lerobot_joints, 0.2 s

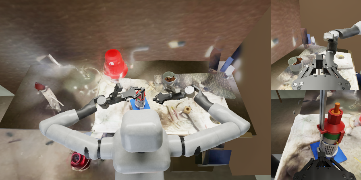R joints 95 73 -111 -106 66 -1 51, 360 -113 191, 4 90 -42, 100 -4 0, 0. L joints -79 67 96 -125 -79 -15 -14, 364 -21 328, 29 -95 8, -96 -30 0, 15. Camera -124 25 1135, 52 -1 -86, -3 -100 -1
{"right_j1.pos": 95.1, "right_j2.pos": 73.2, "right_j3.pos": -111.2, "right_j4.pos": -105.9, "right_j5.pos": 66.0, "right_j6.pos": -1.2, "right_j7.pos": 51.2, "right_grip.pos": 0, "left_j1.pos": -79.5, "left_j2.pos": 66.6, "left_j3.pos": 95.6, "left_j4.pos": -125.1, "left_j5.pos": -78.7, "left_j6.pos": -15.4, "left_j7.pos": -14.4, "left_grip.pos": 21}

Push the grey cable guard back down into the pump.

{"right_j1.pos": 95.1, "right_j2.pos": 73.2, "right_j3.pos": -111.2, "right_j4.pos": -105.9, "right_j5.pos": 66.0, "right_j6.pos": -1.2, "right_j7.pos": 51.2, "right_grip.pos": 0, "left_j1.pos": -78.6, "left_j2.pos": 66.5, "left_j3.pos": 96.2, "left_j4.pos": -124.8, "left_j5.pos": -77.8, "left_j6.pos": -16.3, "left_j7.pos": -14.3, "left_grip.pos": 0}
